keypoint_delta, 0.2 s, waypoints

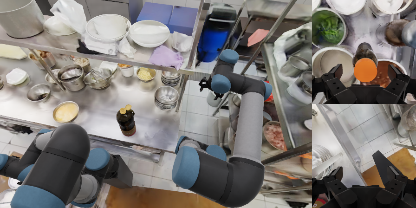R 327 732 533, 0 100 2, 77 1 -64, 85. L -637 964 134, 0 100 1, 23 -1 97, 85. Camera 1047, 2 85 53, 100 -2 0

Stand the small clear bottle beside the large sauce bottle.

R500500500 L500499501491501459509500537
